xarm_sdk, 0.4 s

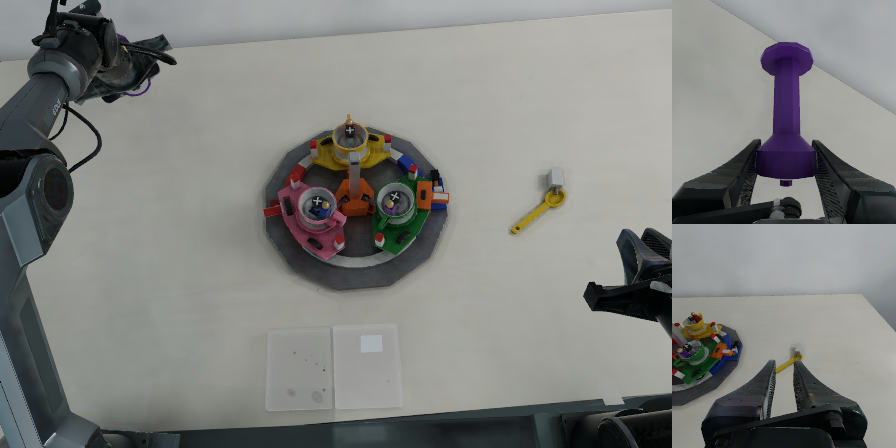R 189 -305 222, 91 1 -42, 0 -100 -2, 18. L 580 336 87, 50 15 -85, 50 -85 14, 50. Camera 2 0 695, 43 2 -90, -4 -100 -4
right.set_servo_cartesian([189.3, -304.8, 222.2, -177.0, -64.9, -2.6])
right.set_gripper_position(158)
left.set_servo_cartesian([579.6, 335.9, 87.0, 170.7, -30.4, 35.1])
left.set_gripper_position(426)

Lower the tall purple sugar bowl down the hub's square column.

right.set_servo_cartesian([189.3, -305.0, 222.0, -177.0, -64.8, -2.7])
right.set_gripper_position(149)
left.set_servo_cartesian([557.7, 285.1, 96.4, 161.7, -20.7, 44.3])
left.set_gripper_position(72)
